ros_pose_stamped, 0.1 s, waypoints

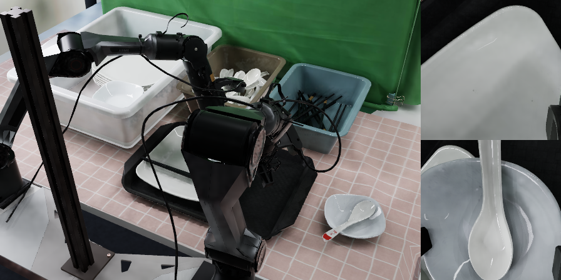R 240 -215 98, 31 30 -90, -57 -70 -43, 0. L 316 -107 97, -9 -41 -91, -58 -72 38, 3. Camera -494 -523 802, 69 38 -62, 48 -88 -1
right_pose: {position: {x: 0.2403, y: -0.2146, z: 0.0975}, orientation: {x: -0.917, y: 0.331, z: -0.099, w: 0.201}}
right_gripper: {position: 0.0000}
left_pose: {position: {x: 0.3159, y: -0.1069, z: 0.0965}, orientation: {x: 0.926, y: -0.308, z: 0.024, w: 0.215}}
left_gripper: {position: 0.0026}

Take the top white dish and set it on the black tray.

right_pose: {position: {x: 0.2393, y: -0.2143, z: 0.0974}, orientation: {x: -0.916, y: 0.331, z: -0.096, w: 0.206}}
left_pose: {position: {x: 0.3155, y: -0.1082, z: 0.0987}, orientation: {x: 0.926, y: -0.307, z: 0.026, w: 0.217}}
left_gripper: {position: 0.0000}
